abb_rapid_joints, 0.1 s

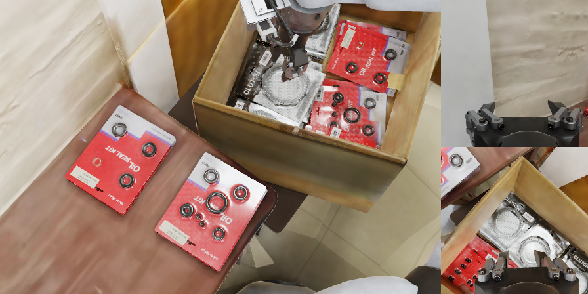R joints -91 -45 46 107 60 -37 -50, 427 -321 99, 9 -1 -100, 95 -31 9, 44. L joints 99 -63 -73 -134 -41 34 21, 421 341 152, 94 -23 -27, -24 -97 1, 90. Camera 148 32 857, 28 -22 -94, -61 -79 0
T_ROB_R: MoveAbsJ [-91.1,-44.8,45.9,106.9,60.0,-37.3,-50.2], vmax, fine, tool0;
T_ROB_R: g_MoveTo 43.9;
T_ROB_L: MoveAbsJ [99.3,-62.8,-72.7,-134.4,-40.7,34.2,20.6], vmax, fine, tool0;
T_ROB_L: g_MoveTo 89.8;

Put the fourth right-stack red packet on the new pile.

T_ROB_R: MoveAbsJ [-91.8,-38.6,40.1,105.1,61.5,-41.0,-43.9], vmax, fine, tool0;
T_ROB_R: g_MoveTo 44.6;
